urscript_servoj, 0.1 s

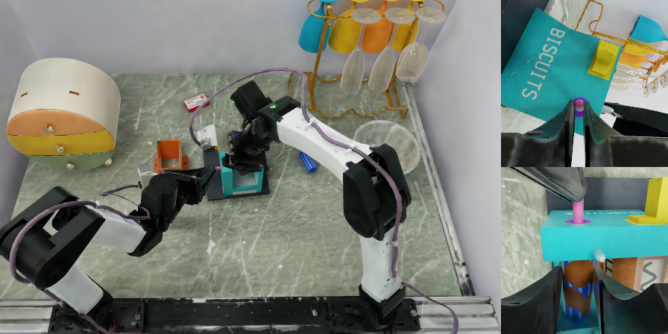R joints 37 115 96 -52 -23 -59, 337 -8 115, 3 50 -87, 98 14 11, 28. L joints -37 92 20 53 -15 -103, 325 71 110, 89 -35 -31, 34 4 94, 7. Camera -180 3 960, 52 -4 -85, -2 -100 3
servoj([0.6421, 2.0100, 1.6815, -0.8996, -0.3997, -1.0353]) # right
rq_move(173) # right
servoj([-0.6542, 1.6004, 0.3566, 0.9169, -0.2621, -1.7980]) # left
rq_move(234) # left

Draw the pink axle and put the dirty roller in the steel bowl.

servoj([0.6421, 2.0111, 1.6831, -0.9007, -0.4004, -1.0348]) # right
rq_move(255) # right
servoj([-0.6192, 1.5757, 0.3169, 0.9245, -0.2504, -1.7922]) # left
rq_move(255) # left
